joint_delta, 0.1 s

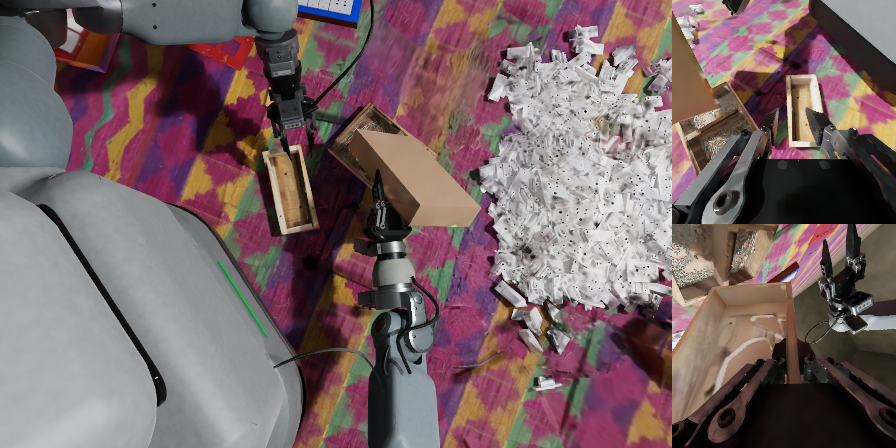R joints -48 53 -42 77 -110 -24 28, 372 48 200, 47 88 -8, -71 43 57, 14. L joints 47 -42 15 -75 -2 -23 72, 274 179 120, -28 -67 -69, -93 38 1, 38. Camera 206 -47 1233, 4 6 -100, 83 -55 0

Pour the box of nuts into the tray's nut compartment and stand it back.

R492502511499498503501486 L500500500500500500500499
